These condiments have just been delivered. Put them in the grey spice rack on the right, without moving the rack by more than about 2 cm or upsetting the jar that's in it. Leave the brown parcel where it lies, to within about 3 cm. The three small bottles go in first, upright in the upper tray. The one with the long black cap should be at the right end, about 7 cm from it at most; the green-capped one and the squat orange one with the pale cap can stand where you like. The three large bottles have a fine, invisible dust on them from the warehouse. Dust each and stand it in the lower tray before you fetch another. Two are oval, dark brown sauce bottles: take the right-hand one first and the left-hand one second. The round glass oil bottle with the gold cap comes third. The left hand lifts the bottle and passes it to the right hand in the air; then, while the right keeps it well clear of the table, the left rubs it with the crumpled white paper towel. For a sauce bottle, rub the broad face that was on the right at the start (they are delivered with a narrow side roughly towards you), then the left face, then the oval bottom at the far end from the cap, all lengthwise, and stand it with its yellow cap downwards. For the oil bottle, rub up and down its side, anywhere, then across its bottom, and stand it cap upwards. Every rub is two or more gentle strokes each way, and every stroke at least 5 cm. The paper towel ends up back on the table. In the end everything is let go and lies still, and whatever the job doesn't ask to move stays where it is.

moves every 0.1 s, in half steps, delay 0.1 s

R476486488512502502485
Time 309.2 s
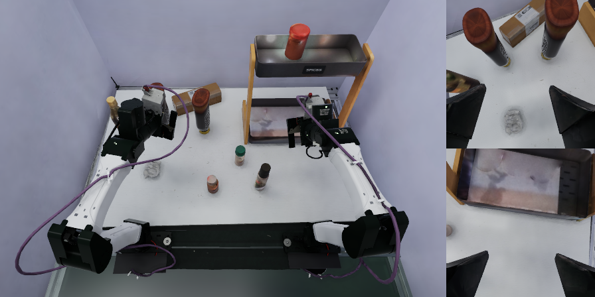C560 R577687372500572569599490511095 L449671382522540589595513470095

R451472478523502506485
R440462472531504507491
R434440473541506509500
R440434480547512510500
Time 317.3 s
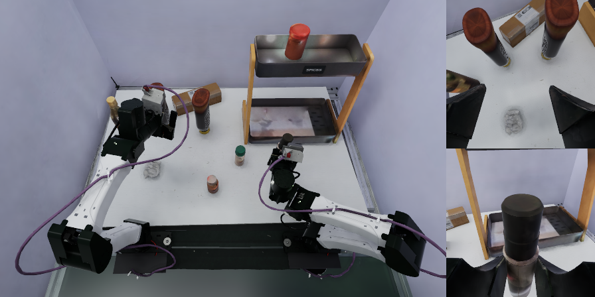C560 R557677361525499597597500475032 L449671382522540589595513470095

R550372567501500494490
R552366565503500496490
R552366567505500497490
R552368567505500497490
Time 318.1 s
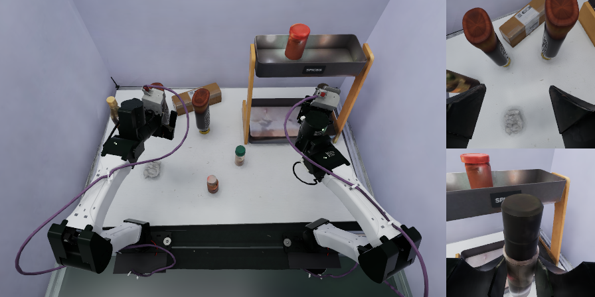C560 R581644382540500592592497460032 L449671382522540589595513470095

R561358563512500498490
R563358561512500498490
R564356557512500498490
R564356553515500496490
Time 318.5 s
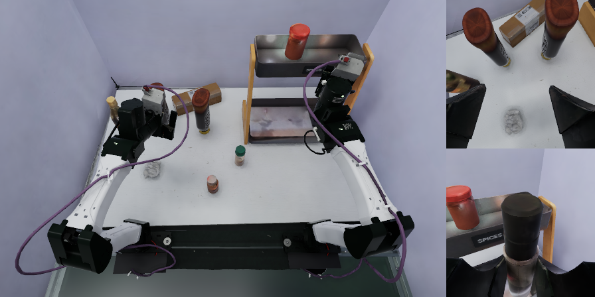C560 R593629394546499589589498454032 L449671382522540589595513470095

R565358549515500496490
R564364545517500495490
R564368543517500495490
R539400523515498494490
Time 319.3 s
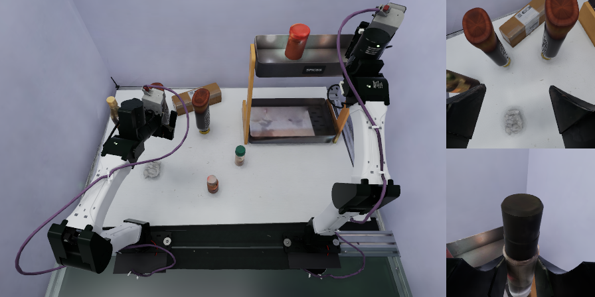C560 R609612406551499586586497449032 L449671382522540589595513470095

R492436487519494495490
R494436487519496497490
R496448489517496497490
R497464491512498498490
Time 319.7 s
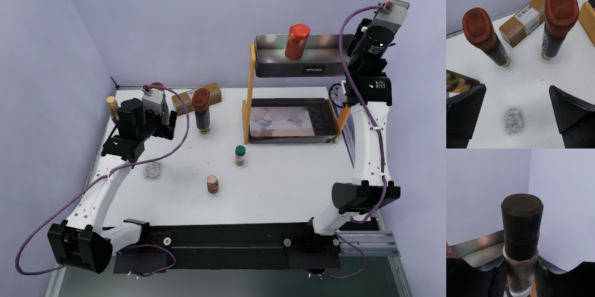C560 R608607405549495587587498451032 L449671382522540589595513470095

R498486498506498499490
R501496496
R501500496
R501502496
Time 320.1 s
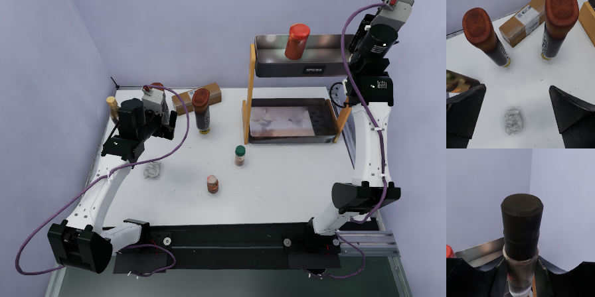C560 R608604405548491587588499452032 L449671382522540589595513470095

R501502496
R501502496
R501504496
R498504498
R500506498
R500506502
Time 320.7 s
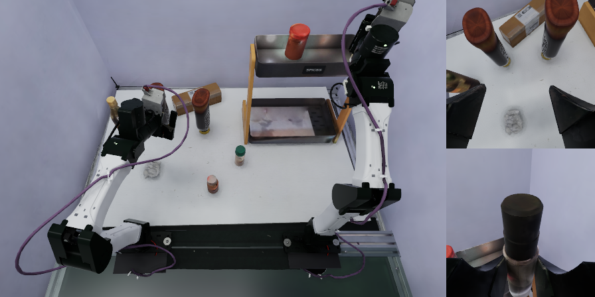C560 R608603404548490587588499452032 L449671382522540589595513470095

R502506502
R500504502
R502504502
R509504532502502502490
R518504560504502503490
R521502579506500503490
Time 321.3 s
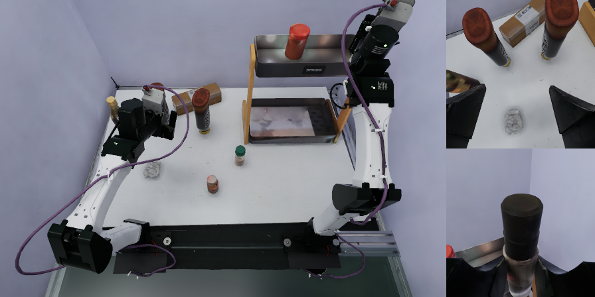C560 R608603405548490587588500452032 L449671382522540589595513470095

R531512594506500503490
R533522595
R531518584505500505490
R531526570503500507490
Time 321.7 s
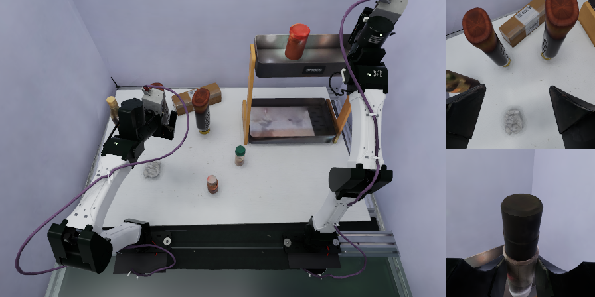C560 R613607419549491587587500451032 L449671382522540589595513470095

R533542558499500508490
R533550546495500507490
R533558536493500507490
R526562529489498506490
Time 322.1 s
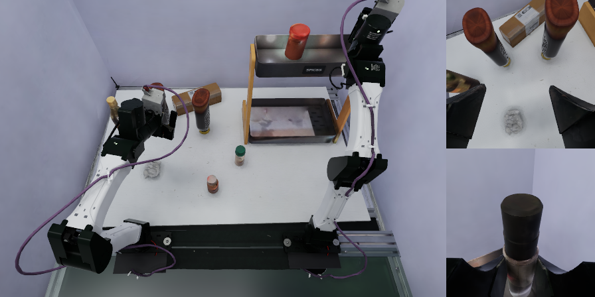C560 R617613425550494587587500450032 L449671382522540589595513470095

R520566524489498506490
R517560519489498506490
R514546512493498505490
R509526506
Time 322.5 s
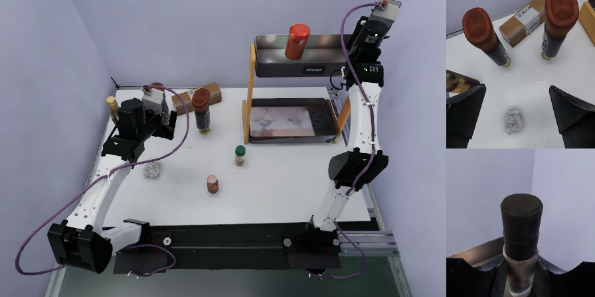C560 R621624428549502587587498451032 L449671382522540589595513470095

R506518503
R503506496506500503490
R502498490506500503490
R504500490
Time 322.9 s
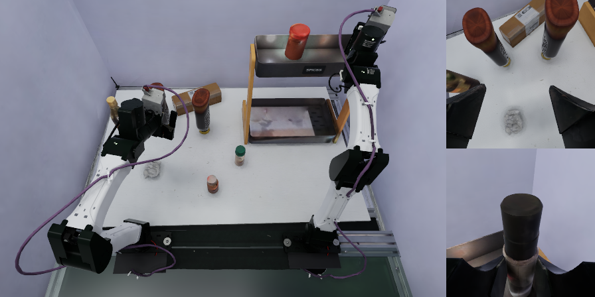C560 R621628430548503587588498452032 L449671382522540589595513470095

R503506492
R503512494
R503510494
R505510497
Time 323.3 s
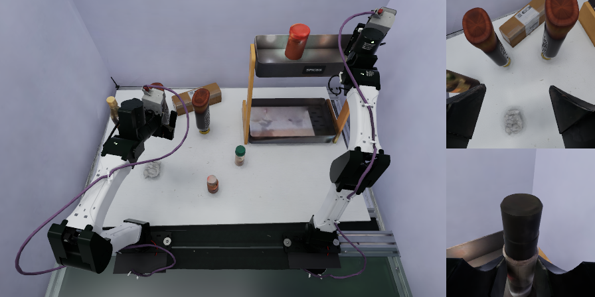C560 R621628429548501588588499452032 L449671382522540589595513470095

R505510497
R505512497
R505510497
R505512497
R503510496
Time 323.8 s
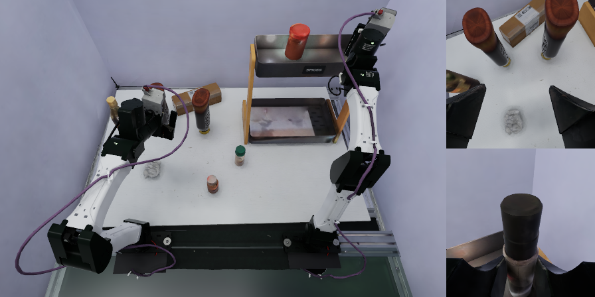C560 R621628429548501588588499452032 L449671382522540589595513470095

R503510496
R502510498
R502510498
R502510498
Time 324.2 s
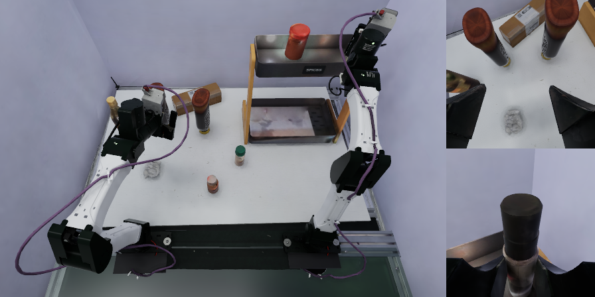C560 R621628429548501588588501452032 L449671382522540589595513470095

R500510498
R500510498
R500510498496500499533
R500510498496500499533
R500510500496500499531
hold
R496466497
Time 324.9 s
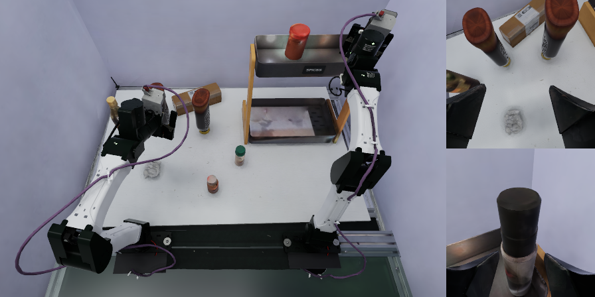C560 R621629428548503588588500452064 L449671382522540589595513470095

R495432493
R479426470502494500517
R465450454500490500517
R451504443487484504510
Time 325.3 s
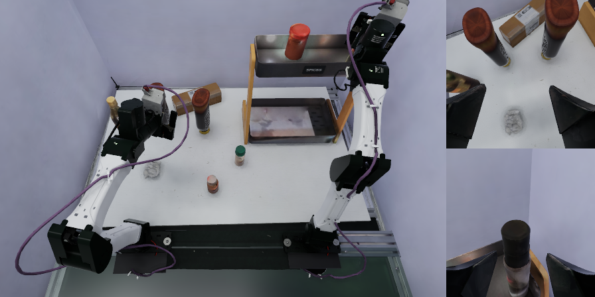C560 R620617423548499588588501452080 L449671382522540589595513470095

R460516461487486504500
R448508461495480503500
R434516461500476502500
R420532454497470504500
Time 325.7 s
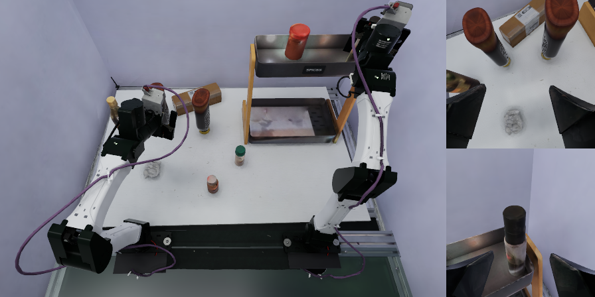C560 R616621414543507590590499457080 L449671382522540589595513470095

R430506468504474503500
R432496472512472502500
R431508476512470502500
R421536475508466503500
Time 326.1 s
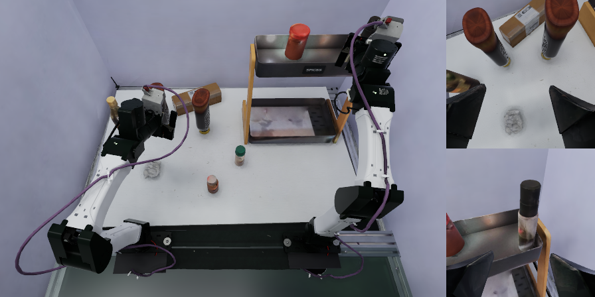C560 R607625405532509594595500468080 L449671382522540589595513470095

R431522487508470503500
R431516491512470502500
R430522493514468502500
R423544487510464502500
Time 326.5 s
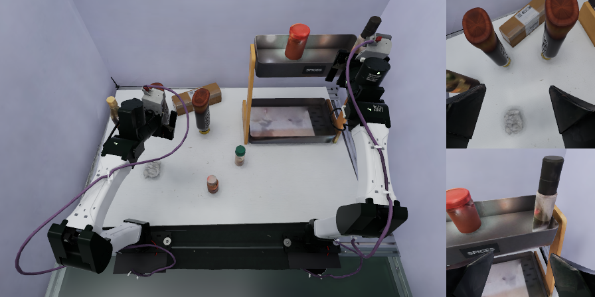C560 R599632400520509598598501480080 L449671382522540589595513470095

R434528493510468502500
R434522495514468502500
R430524495514466500500
R423544489512462502500
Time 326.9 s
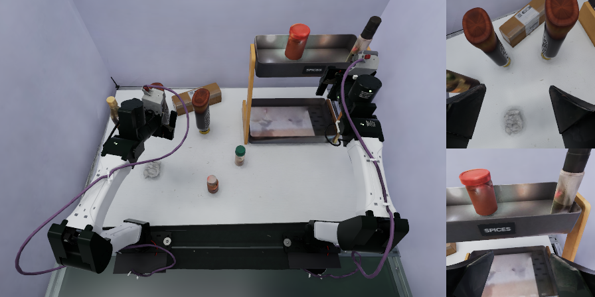C560 R591641396507509599600503493080 L449671382522540589595513470095

R434530495512468500500
R434526495514466500500
R432528495514466500500
R425542490512462500500
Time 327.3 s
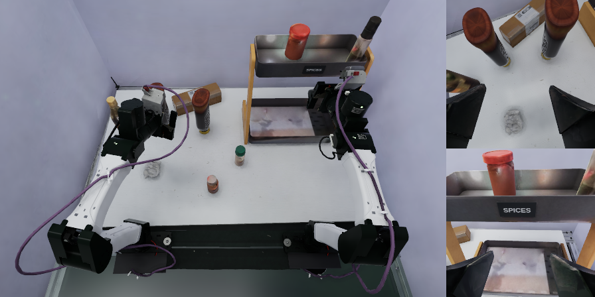C560 R583649392493508599600504507080 L449671382522540589595513470095

R434530493512468500500
R434530493512466500500
R433530491514464500500
R427544486512460500500
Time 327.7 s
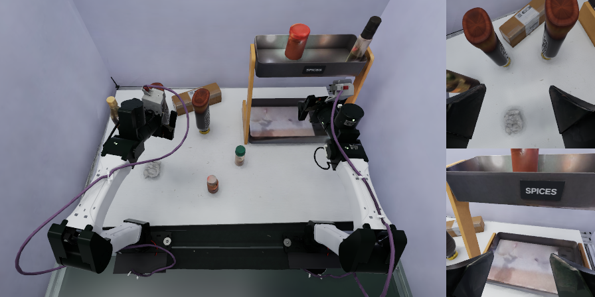C560 R576658389479507597598505521080 L449671382522540589595513470095

R437532490512466500500
R435532489512466500500
R433532487514464498500
R426544480514460498500
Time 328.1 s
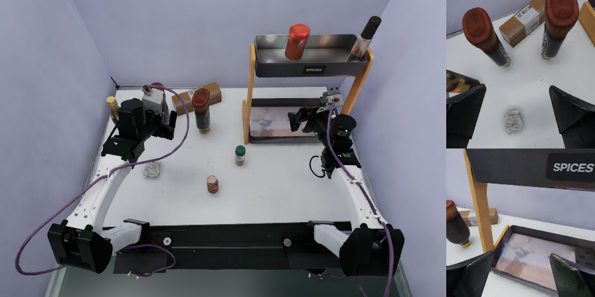C560 R568667386465506594594506534080 L449671382522540589595513470095

R438534484512466498500
R438532484514466498500
R434532483514466498500
R429550478512462498500
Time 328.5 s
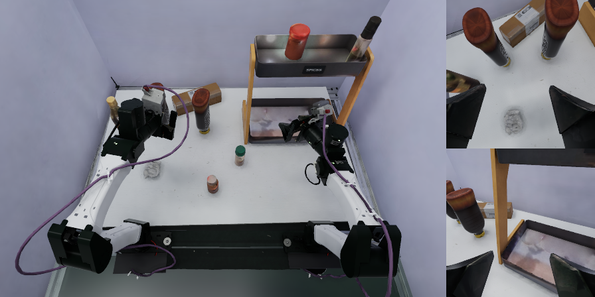C560 R561675382452504588588506548080 L449671382522540589595513470095

R438544484511468498500
R440546484511466498500
R438546482512466498500
R431556476512462498500
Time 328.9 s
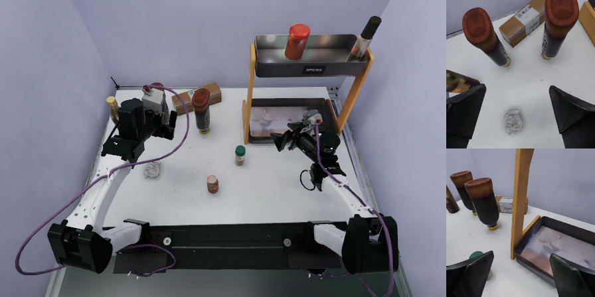C560 R553683379440503580580506559080 L449671382522540589595513470095

R442546480511468498500
R443544478511466498500
R441540476515466496500
R434552471513464496500
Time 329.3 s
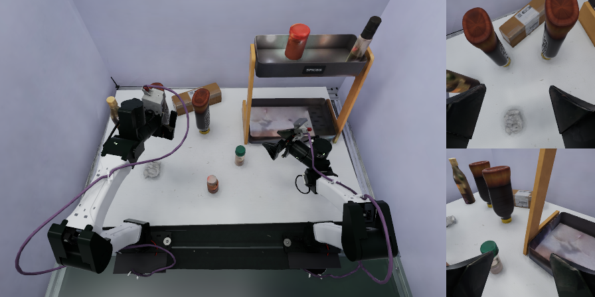C560 R546692375430502571571506570080 L449671382522540589595513470095

R442550472511468496500
R449538475512472498500
R457526481514476498500
R459526481512476498500
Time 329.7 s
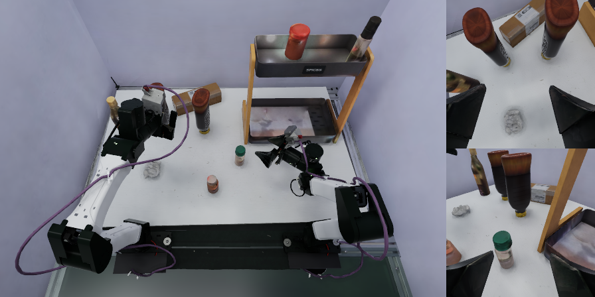C560 R539700371421502562562506578080 L449671382522540589595513470095

R462526482511478498500
R468522483509482497500
R472520483509484497500
R476520486506486499500
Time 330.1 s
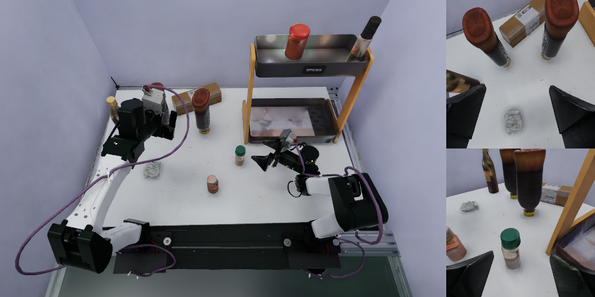C560 R536703370417502556556505582080 L449671382522540589595513470095

R478522488506486499500
R478524488504488499500
R476522486504488499500
R478518486504488499500
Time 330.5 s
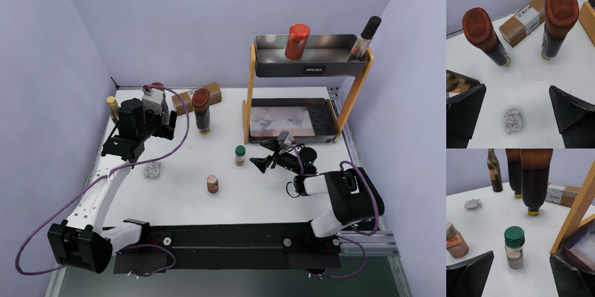C560 R534705368415501553553504585080 L449671382522540589595513470095

R484514489504490499500
R487512492503492496500
R489512494503494496500
R489512494503494496500
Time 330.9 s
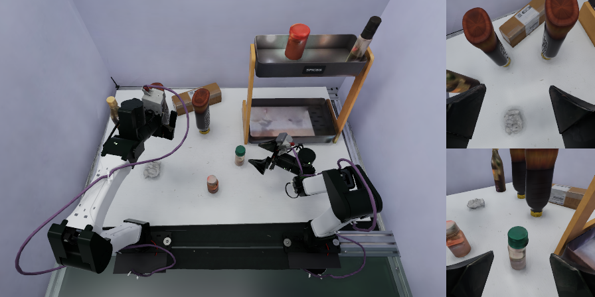C560 R533706368414500551551503586080 L449671382522540589595513470095

R489512494
R491512494
R494510497
R498504500
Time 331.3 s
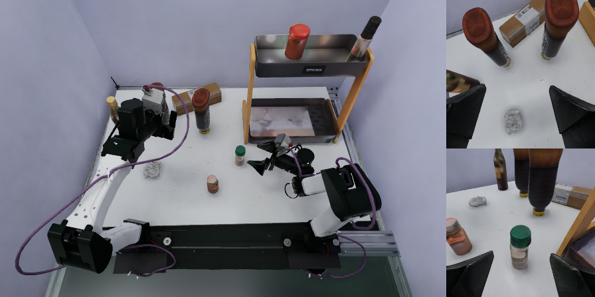C560 R532707367413501550550502587080 L449671382522540589595513470095

hold
hold
hold
hold
